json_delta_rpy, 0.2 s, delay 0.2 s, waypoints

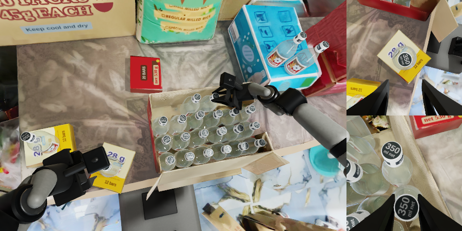R 494 -197 164, 21 61 -76, 94 -34 -2, 27. L 302 227 276, 11 -41 -91, -97 -26 0, 40. Camera 275 113 822, 24 -21 -95, -17 -97 17

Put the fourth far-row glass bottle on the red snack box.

{"right": {"position": {"x": 9.9, "y": -1.7, "z": 130.0}, "rotation": {"roll": 0.7, "pitch": -1.1, "yaw": 0.3}, "grip": 0.00}, "left": {"position": {"x": 0.2, "y": 0.5, "z": -0.1}, "rotation": {"roll": -0.1, "pitch": 0.0, "yaw": 0.2}, "grip": 0.46}}
